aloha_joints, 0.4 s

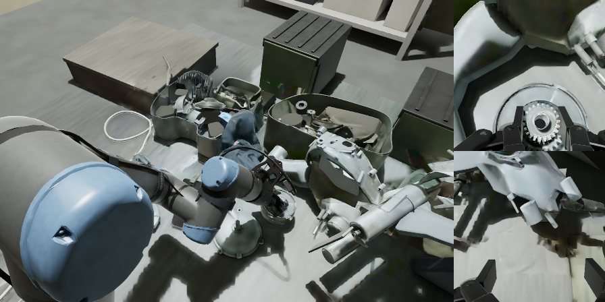R joints -71 -55 -112 -76 83 14, 379 -386 412, 47 2 -88, 4 -100 0, 88. L joints -88 -111 -128 4 70 25, 591 141 82, 56 -32 -77, -50 -87 0, 36. Camera 136 0 822, 52 39 -76, 60 -80 1
[-1.528, -1.937, -2.226, 0.067, 1.224, 0.436, 0.41, -1.244, -0.955, -1.959, -1.324, 1.447, 0.244, 1.00]

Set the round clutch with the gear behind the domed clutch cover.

[-1.543, -1.997, -2.196, 0.100, 1.233, 0.423, 0.00, -1.244, -0.955, -1.959, -1.324, 1.447, 0.244, 1.00]
